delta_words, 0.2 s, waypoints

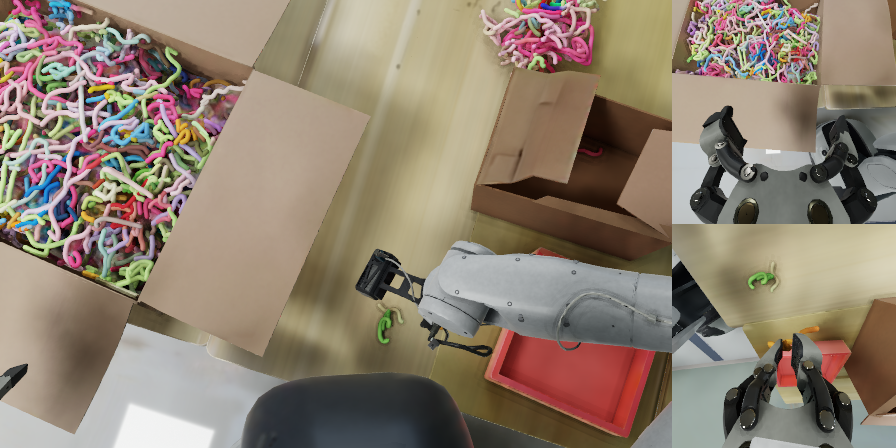R 154 1119 126, -1 100 3, 47 -2 88, 12. L -452 929 51, 27 60 75, 94 -2 -33, 121. Camera 1259, 0 98 22, 100 0 0

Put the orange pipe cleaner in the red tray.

R right 68 down 6 away 15 tipaway 1 cw 2 tipleft 1 close 12
